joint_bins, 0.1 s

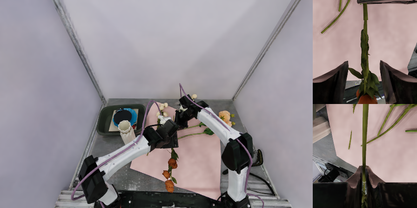R joints 27 119 109 -60 -21 37, 360 -20 155, 12 48 -87, -5 -87 -49, 5. L joints -50 93 81 -46 -9 -48, 255 1 175, 45 -32 -84, -6 -94 32, 53. Camera -48 55 884, 64 4 -77, 3 -100 -2

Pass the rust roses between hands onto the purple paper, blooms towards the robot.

128 128 127 129 128 129 0 129 130 127 131 128 128 153
